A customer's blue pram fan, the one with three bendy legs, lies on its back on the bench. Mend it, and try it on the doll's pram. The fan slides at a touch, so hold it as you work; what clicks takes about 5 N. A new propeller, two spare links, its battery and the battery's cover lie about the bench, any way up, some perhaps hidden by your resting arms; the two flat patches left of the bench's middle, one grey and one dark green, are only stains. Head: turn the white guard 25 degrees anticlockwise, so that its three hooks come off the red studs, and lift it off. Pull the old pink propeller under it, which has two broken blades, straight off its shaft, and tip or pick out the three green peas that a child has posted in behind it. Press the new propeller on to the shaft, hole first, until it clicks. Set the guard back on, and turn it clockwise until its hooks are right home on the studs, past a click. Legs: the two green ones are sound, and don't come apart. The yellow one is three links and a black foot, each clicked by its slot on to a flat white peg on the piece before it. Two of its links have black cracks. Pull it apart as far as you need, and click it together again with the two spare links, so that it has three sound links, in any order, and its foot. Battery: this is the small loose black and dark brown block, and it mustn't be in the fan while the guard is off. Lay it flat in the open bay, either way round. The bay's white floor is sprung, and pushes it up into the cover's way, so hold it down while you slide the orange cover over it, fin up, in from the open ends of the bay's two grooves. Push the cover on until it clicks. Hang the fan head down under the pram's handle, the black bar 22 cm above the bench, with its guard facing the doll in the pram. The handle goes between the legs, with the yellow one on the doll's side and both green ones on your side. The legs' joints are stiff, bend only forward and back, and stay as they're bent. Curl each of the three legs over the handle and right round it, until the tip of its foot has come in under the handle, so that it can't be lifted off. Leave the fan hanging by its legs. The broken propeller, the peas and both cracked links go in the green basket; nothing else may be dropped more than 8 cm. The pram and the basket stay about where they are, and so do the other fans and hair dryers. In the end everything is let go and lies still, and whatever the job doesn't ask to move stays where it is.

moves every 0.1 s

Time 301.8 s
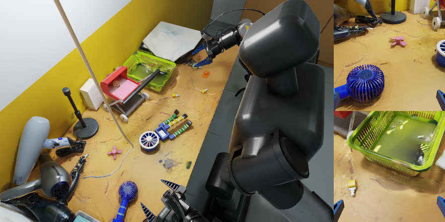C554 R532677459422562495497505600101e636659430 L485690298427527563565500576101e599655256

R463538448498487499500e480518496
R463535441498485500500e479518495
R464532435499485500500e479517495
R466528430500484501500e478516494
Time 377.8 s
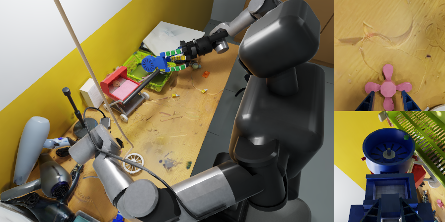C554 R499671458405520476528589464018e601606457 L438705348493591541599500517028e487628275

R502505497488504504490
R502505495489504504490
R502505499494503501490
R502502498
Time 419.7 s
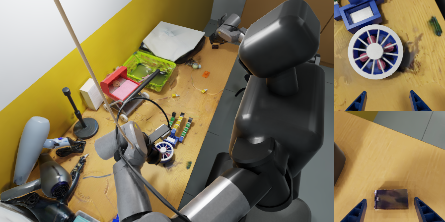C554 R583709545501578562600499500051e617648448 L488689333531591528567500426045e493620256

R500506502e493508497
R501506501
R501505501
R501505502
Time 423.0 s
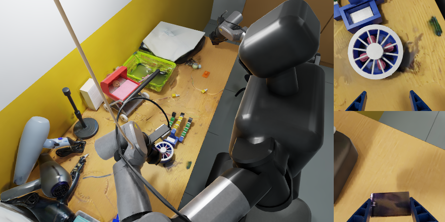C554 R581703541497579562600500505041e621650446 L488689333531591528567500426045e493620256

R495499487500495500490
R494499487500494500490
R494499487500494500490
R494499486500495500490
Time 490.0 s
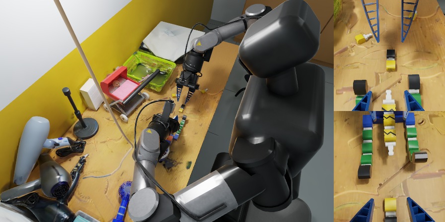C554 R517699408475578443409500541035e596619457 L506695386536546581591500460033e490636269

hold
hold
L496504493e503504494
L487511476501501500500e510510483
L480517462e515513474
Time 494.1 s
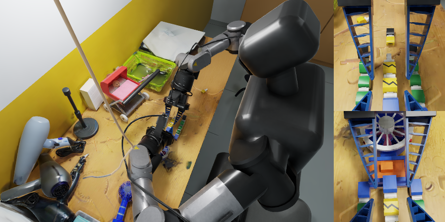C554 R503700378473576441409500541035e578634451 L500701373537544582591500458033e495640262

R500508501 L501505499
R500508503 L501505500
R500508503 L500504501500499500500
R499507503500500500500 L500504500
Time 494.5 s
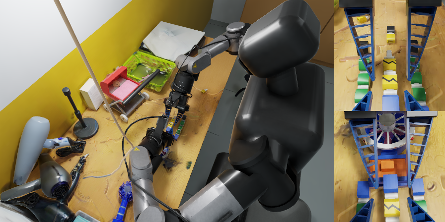C554 R503702378473576441409499541035e578635450 L500702373537544582591500459033e496642262

R500507503 L501504500
R500507502 L501504500
R500507502 L500504499
R500506503 L501504499
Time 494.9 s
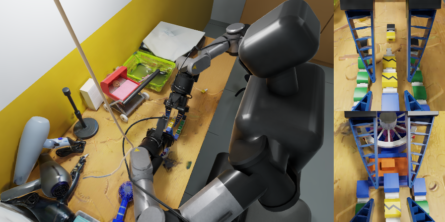C554 R503703377473576441409500540035e578636450 L500703373537544582591500459033e496642262

R499506503500500499500 L501504500
R499507503 L501504500
R500507503 L501505499
R501507503 L501505499499499500500
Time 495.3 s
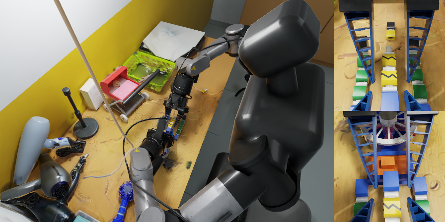C554 R503705378474576440408500540035e578637449 L500705373536544582592500460033e496643262

R500506503 L501504500
R499506503500500500500 L501503500
R499505503 L501503499
R500504502500501499464 L501502499500500500466
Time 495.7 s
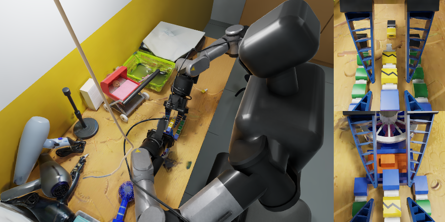C554 R503706378474576440408500539028e578638449 L500706373536544582592499460026e496643262

R500502502500501499464 L501501500500500500466
R500502503500500500479 L500500500500500500481
R500502502500500500483 L499500501500500501483
R500502502500501499483 L499500501500500501483
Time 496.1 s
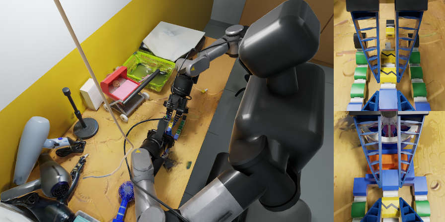C554 R503706378474576440408499539018e578638449 L501706373536544582592499460018e496644262

R500502502500501499483 L499500500500500500483
R500502502
R500502502
R500502502
R500502502
R500502502
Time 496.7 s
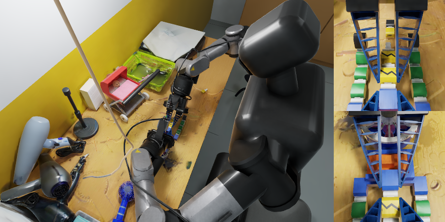C554 R503706378474576440408500540018e578638449 L501706373536544582592499460018e496644262

R500502502
R501502502
R501502502
R502502505
R503502508
R504502510
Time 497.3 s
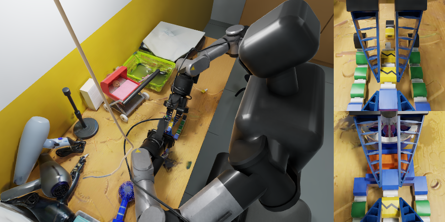C554 R503706378474575439408500539018e579638450 L501706373536544582592499460018e496644262

R504503512
R505503511
R504502511
R505502510
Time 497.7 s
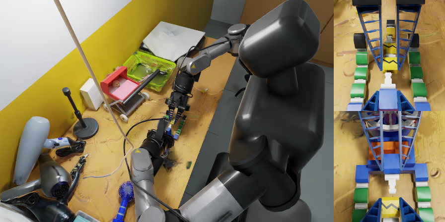C554 R505707382474576440408500539018e581637451 L500706373536544582592499460018e496644262

R502500509
R501500506
R500500504
R500488503
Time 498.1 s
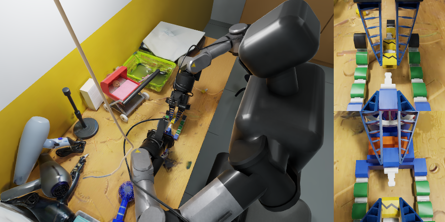C554 R506707384474576440408501540018e582636451 L500706373536544582592499460018e496644262

R501475504
R500467502
R500467502
R500480501
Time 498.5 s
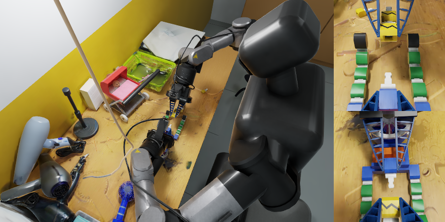C554 R506696385474576440408501540018e583631453 L500706373536544582592499460018e496644262

R499492500
R501498499
hold
hold
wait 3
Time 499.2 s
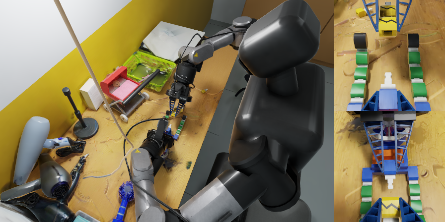C554 R506695385474576440408500540018e584630454 L500706373536544582592499460018e496644262

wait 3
R494498510500505500490e504500501
R482494536499518500490e516499504
R472489568498532501490e530498507
R472486589499539501490e536495508
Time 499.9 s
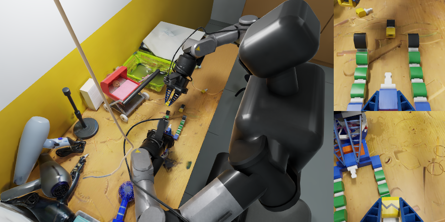C554 R498690403456574450426501567018e590630455 L500706373536544582592499460018e496644262

R481485587499535502490e533493506
R490489561499523502490e523495503
R498497528500510500490e509498501
R500501507
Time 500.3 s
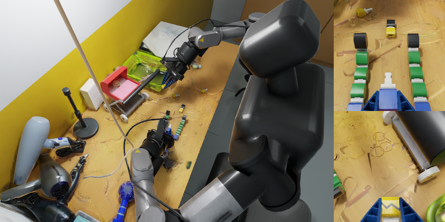C554 R494686423443573463446500584018e599628457 L500706373536544582592499460018e496644262

R500502503
R500502502
R500502502
R500502502
R500502502
R500502502
R500502502
R500501502
hold
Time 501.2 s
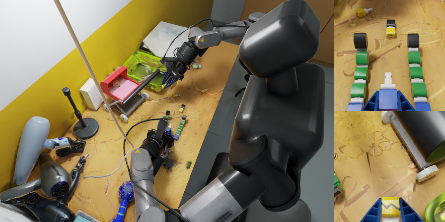C554 R494687423443573464447500585018e599628457 L500706373536544582592499460018e496644262

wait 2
R491501513499505502490e500503500
R473501547498519506490e500508498
R460501584497533510490e500513497
R464501602497537513490e500515496
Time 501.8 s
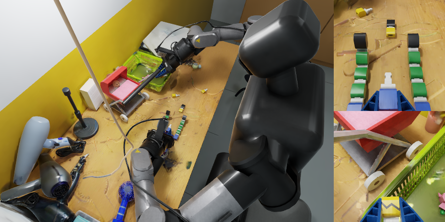C554 R482686448426565484478499598018e599631456 L500706373536544582592499460018e496644262

R478502595497533512490e501515496
R492503564498521508490e501511497
R498502524499508503490e500504499
R499501504
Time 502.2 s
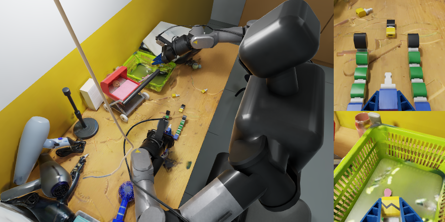C554 R478687470418558503504500600018e599635455 L500706373536544582592499460018e496644262

hold
hold
hold
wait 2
R500499500500500500519
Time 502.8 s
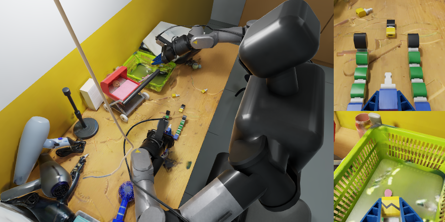C554 R478687470418557503504500600019e599635455 L500706373536544582592499460018e496644262

R500499500500500500519
R500500500500500500515
hold
hold
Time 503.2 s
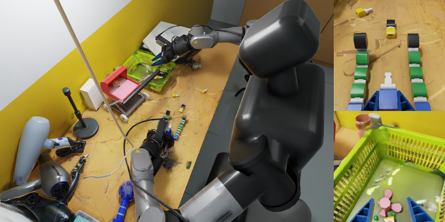C554 R478687470418557503504500600035e599635455 L500706373536544582592499460018e496644262

hold
hold
hold
hold
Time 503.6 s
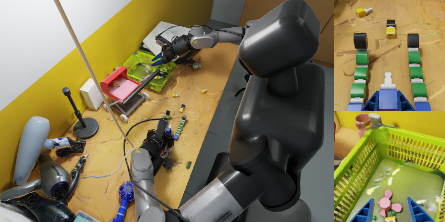C554 R478687470418557503504500600035e599635455 L500706373536544582592499460018e496644262

hold
hold
hold
R505499497501499499500e504497501
R517499488502496497500e514488504
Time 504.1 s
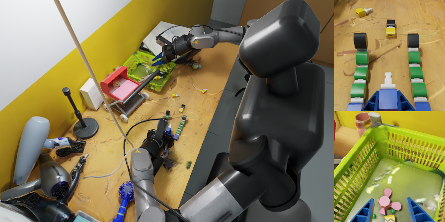C554 R479687469419558502502499600035e600633455 L500706373536544582592499460018e496644262

R533501475503493493500e524476506
R546505466504492490500e529468505
R552509463504492488500e529466503
R549511465503493489500e524469501
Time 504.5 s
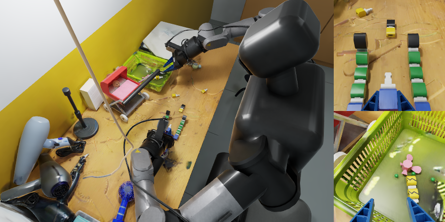C554 R497689456427569498493495600035e610622457 L500706373536544582592499460018e496644262

R534508476502495492500e515479499
R515504488500497496500e506491500
R504501496
hold
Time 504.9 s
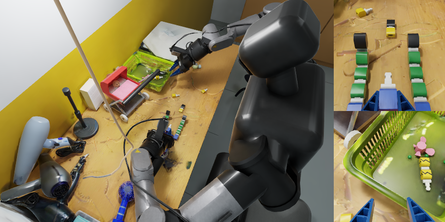C554 R503690452431572496489495599035e614618457 L500706373536544582592499460018e496644262

hold
hold
R508520483499497499500e502509499
R524554450497490497500e506527497
R531562437494488496500e508532495
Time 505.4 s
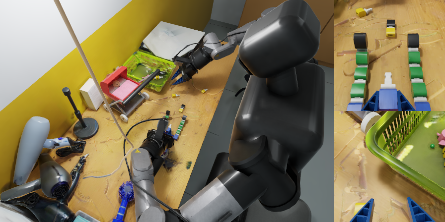C554 R508703441433573489480497598035e615623456 L500706373536544582592499460018e496644262

R520534463495495497500e505518497
R505508490
R500500497
R500499497
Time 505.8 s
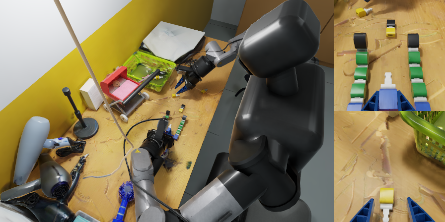C554 R512708436434574486478499598035e616626456 L500706373536544582592499460018e496644262

R500499497
R500500497
R500500498
R500500497
R500500497
R500499497
R500499497
R500500498
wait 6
R498503498
R497506498499501500500
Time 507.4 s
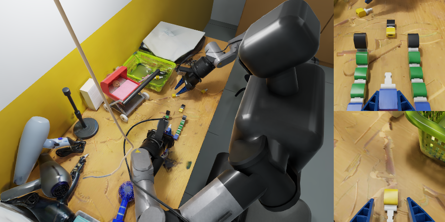C554 R511708434434574485478500597035e615628455 L500706373536544582592499460018e496644262

R497508501
R498508503501503500500
R498507503
R499506499
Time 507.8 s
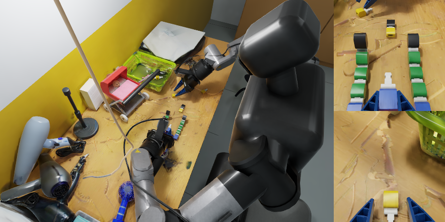C554 R510711434434574487480500598035e615631455 L500706373536544582592499460018e496644262

R498505501500501499500
R499506503
R498505503500502500500
R498505503
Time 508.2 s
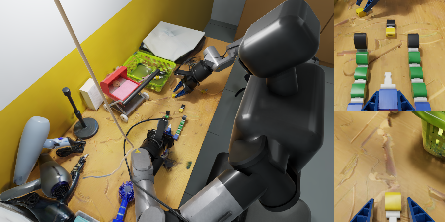C554 R509713433434574487481500598035e614633454 L500706373536544582592499460018e496644262

R499506503500502500500
R498505503
R499506503500502500500
R498505503
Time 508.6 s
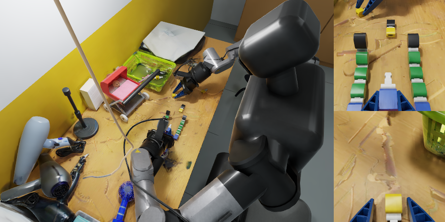C554 R509715433433574488482500598035e614636454 L500706373536544582592499460018e496644262

R499506503500502499500
R499505503
R498504503
R499502504501502500464
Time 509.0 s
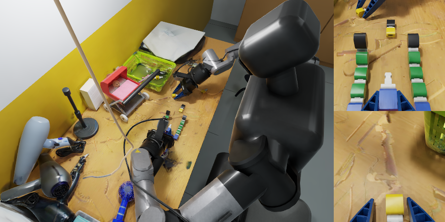C554 R508716433434574489484500599028e614637453 L500706373536544582592499460018e496644262

R500501504501502500464
R500501501500500500479
R500500499500500500483
R500500501500500500483
